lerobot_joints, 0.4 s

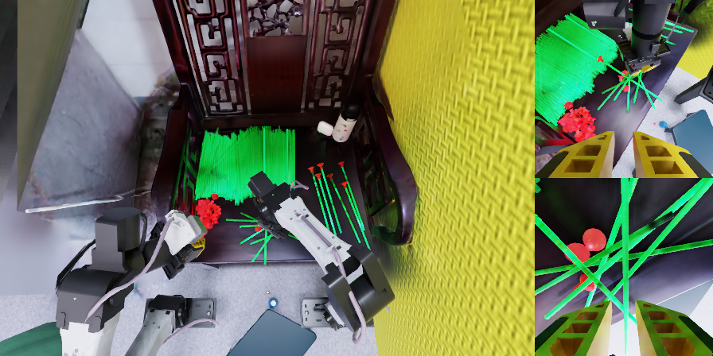R joints 34 99 69 -62 -5 69, 235 -50 71, -8 7 -99, -57 -82 -1, 18. L joints -7 52 71 -77 32 38, 174 122 281, 39 -58 -72, -81 -58 2, 13. Camera 75 -45 906, 36 1 -93, -1 -100 -2
{"right_j1.pos": 33.9, "right_j2.pos": 98.7, "right_j3.pos": 69.0, "right_j4.pos": -62.2, "right_j5.pos": -5.3, "right_j6.pos": 69.2, "right_grip.pos": 19, "left_j1.pos": -6.6, "left_j2.pos": 52.2, "left_j3.pos": 71.2, "left_j4.pos": -77.1, "left_j5.pos": 32.5, "left_j6.pos": 38.2, "left_grip.pos": 14}

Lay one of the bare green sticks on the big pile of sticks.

{"right_j1.pos": 34.1, "right_j2.pos": 98.2, "right_j3.pos": 68.4, "right_j4.pos": -61.8, "right_j5.pos": -4.6, "right_j6.pos": 69.7, "right_grip.pos": 19, "left_j1.pos": -6.5, "left_j2.pos": 51.8, "left_j3.pos": 70.9, "left_j4.pos": -77.1, "left_j5.pos": 32.9, "left_j6.pos": 38.4, "left_grip.pos": 13}
